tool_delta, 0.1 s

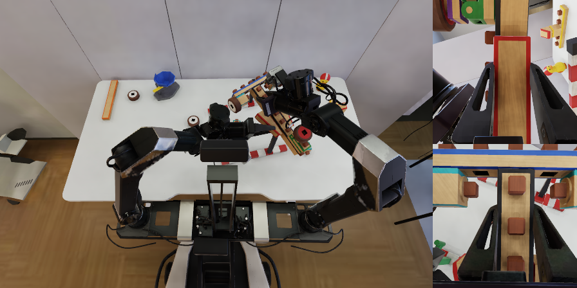R 138 596 493, -47 53 70, 82 -2 57, 31. L 154 641 393, 99 12 9, -14 96 25, 31. Camera 859, -2 88 47, 100 2 0

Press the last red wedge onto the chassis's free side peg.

R498487500505499500469 L494501503500496501469
